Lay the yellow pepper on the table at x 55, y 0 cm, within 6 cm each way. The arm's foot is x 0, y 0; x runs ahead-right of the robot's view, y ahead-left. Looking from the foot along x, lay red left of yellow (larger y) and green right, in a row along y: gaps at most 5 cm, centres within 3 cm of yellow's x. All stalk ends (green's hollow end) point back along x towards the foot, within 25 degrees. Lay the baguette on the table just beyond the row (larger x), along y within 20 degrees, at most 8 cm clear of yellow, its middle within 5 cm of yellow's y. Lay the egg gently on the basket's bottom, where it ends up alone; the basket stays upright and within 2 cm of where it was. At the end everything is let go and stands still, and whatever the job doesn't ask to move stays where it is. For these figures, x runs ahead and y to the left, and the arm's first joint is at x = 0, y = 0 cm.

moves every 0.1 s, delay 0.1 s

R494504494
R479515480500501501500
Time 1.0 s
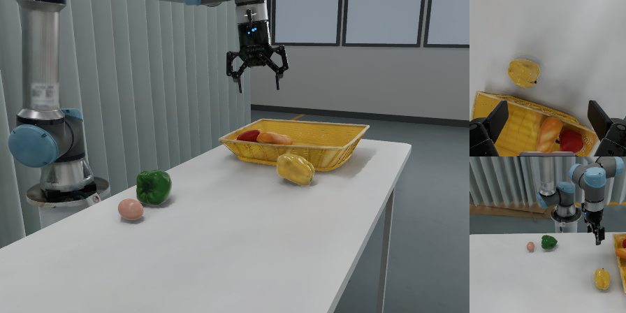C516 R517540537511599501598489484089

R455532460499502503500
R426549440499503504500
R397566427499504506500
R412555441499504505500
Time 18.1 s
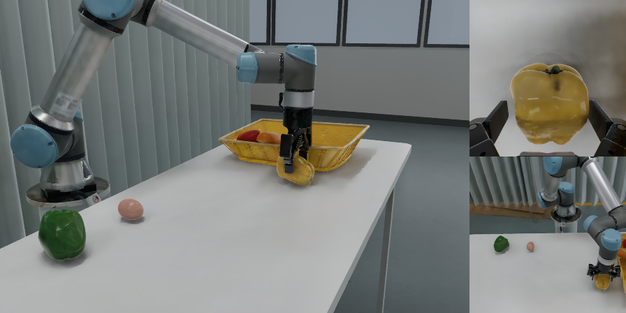C516 R541592539500600500448500415089

R499506500500499500460
R499504500500500500460
R499503500
R499482500500500500460
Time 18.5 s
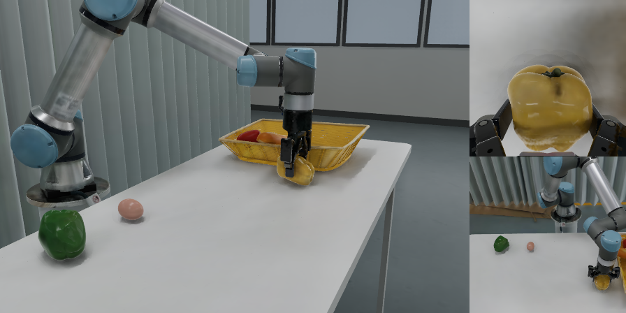C516 R541593539500600500448500414070

R499462501500500500460
R499462501500500500460
R501466500500500499460
R500478500
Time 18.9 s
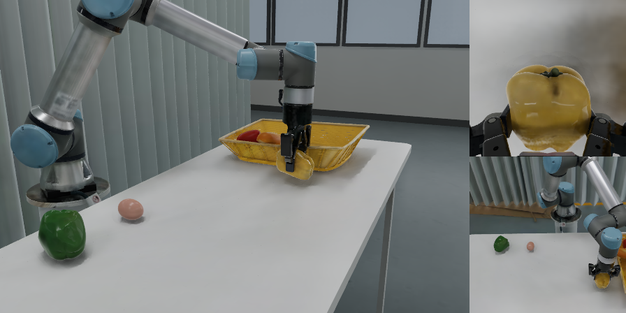C516 R541586539499600500448499414069

R500487500
R500492501
R501495501
R501496501
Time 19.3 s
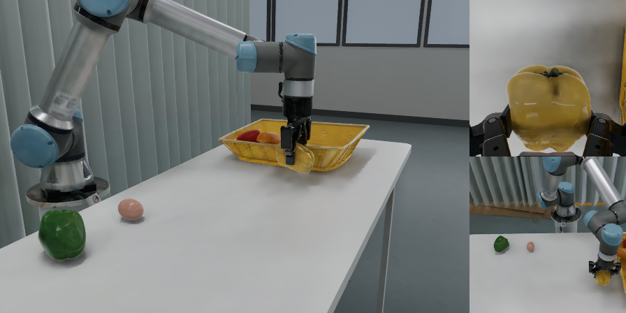C516 R541584539500600500448500414069

R501498501
hold
hold
hold
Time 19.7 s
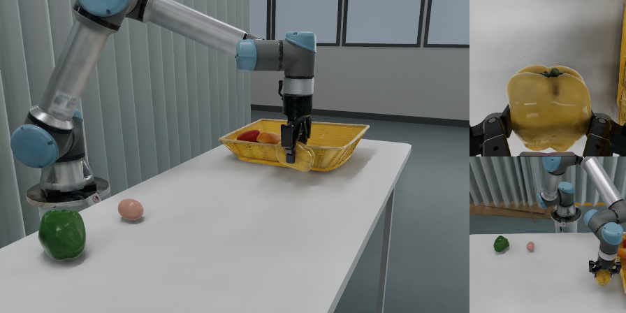C516 R541583539500600500448500414069

hold
R495501489500501500490
R482502462500504500490
R461502422500509500490
R432503379500514500490
R438503394500513500490
R412503371500516500490
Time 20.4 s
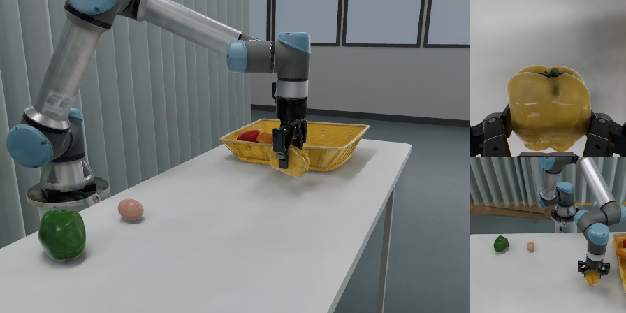C516 R531583519500600500442500419069

R430503404500512500490
R400504384500516500490
R420503413500513500490
R388504396500517501490
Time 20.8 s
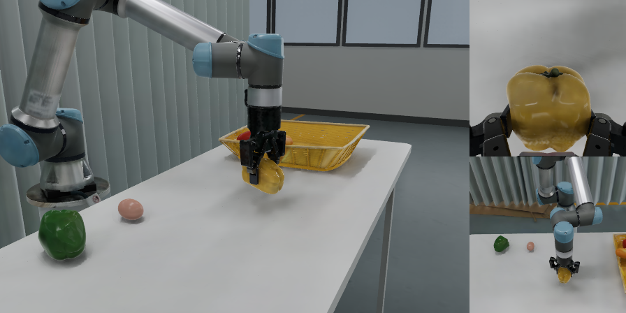C516 R511584493500600500432500426069

R411504422500513501490
R382505411501516501490
R408504435500512500490
R385505430500515500490
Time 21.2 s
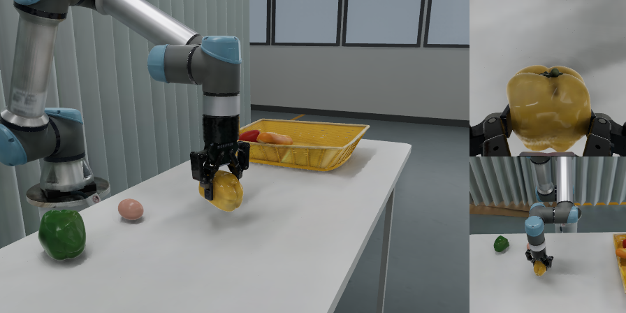C516 R487585473500600500424500435069

R412504450500511500490
R397505449500513500490
R397505456500513500490
R409505464500511500490
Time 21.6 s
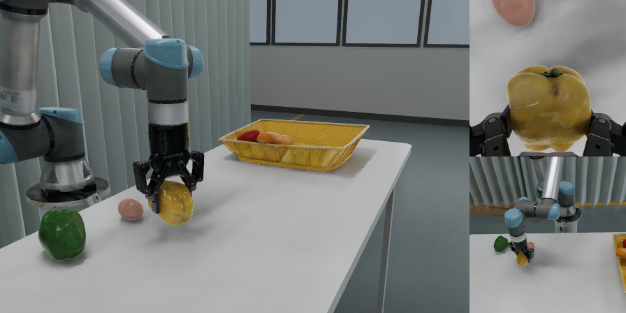C516 R463585460500600500418500443069

R433504476500508500490
R458503486500505500490
R477502493
R488502497
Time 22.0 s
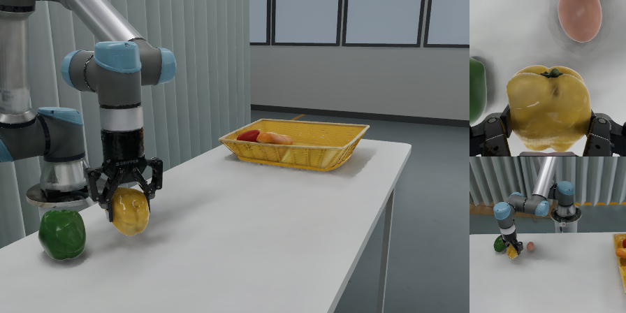C516 R448586454500600500414500449069

R494501499
R496501499
R498501500
hold
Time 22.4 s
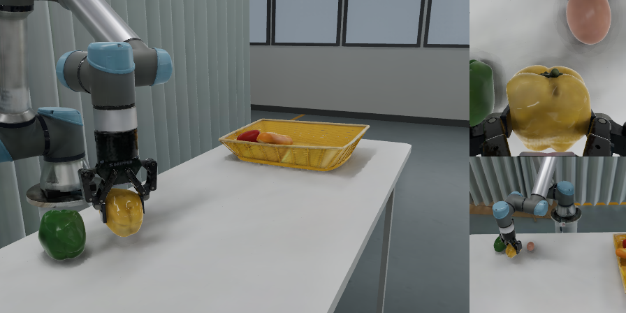C516 R447586454500600500414500449069

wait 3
R500506500
R500512500
R500517500
R500518500
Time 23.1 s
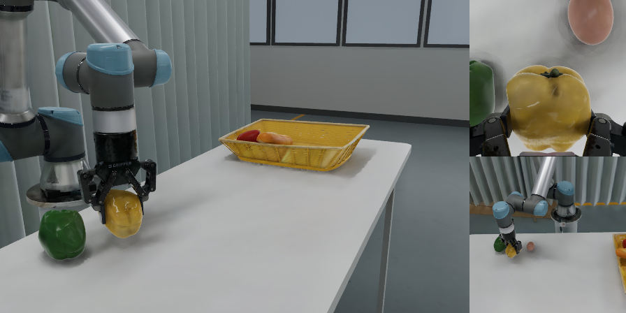C516 R447588454500600500414500450069

R500517500
R500513500
R500510500
R500507500
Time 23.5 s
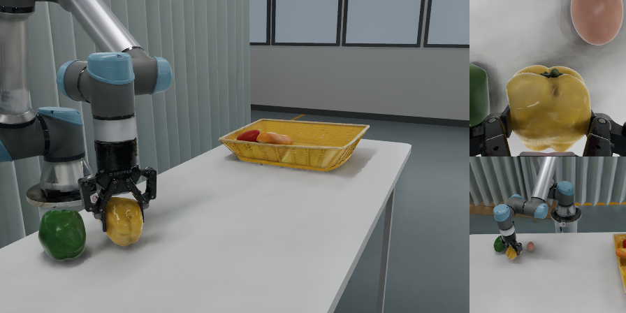C516 R447591454500600500414500449069

R500505500
R500503500501500500518
R500502500501500500518
R500501500501500500518
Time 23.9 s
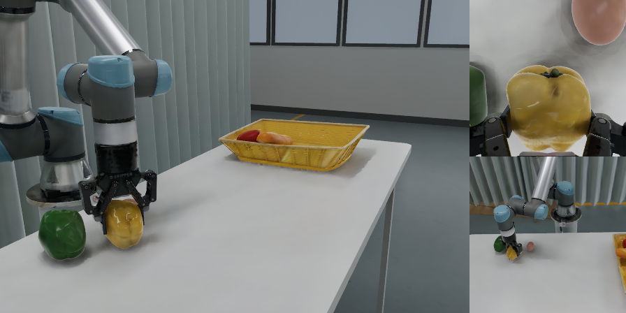C516 R447592454500600500414500449069

R500500500500500500518
R500485500500500500518
R501469500
R501454500
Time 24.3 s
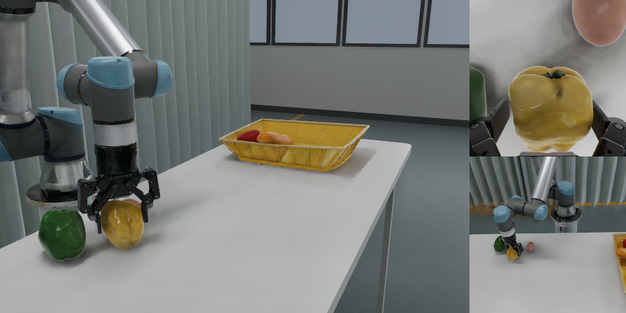C516 R446591454500600500414500449087

R501444500
R501454500
R500467500
R500480500
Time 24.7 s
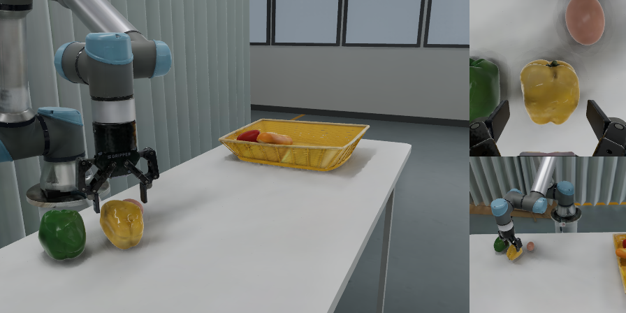C516 R447580454500600500414500449087

R500489500
R501495500
hold
hold
